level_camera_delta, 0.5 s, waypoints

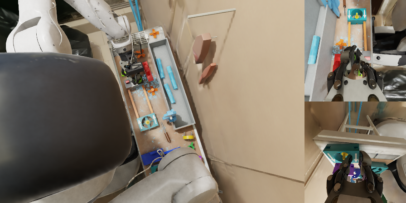R 161 1036 -173, -6 99 12, -92 -1 -40, 20. L -77 986 276, 27 60 -76, -94 1 -33, 0. Camera 1056, 0 98 19, 100 0 0

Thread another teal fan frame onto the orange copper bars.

R492445507500500500480 L496504502501500501500
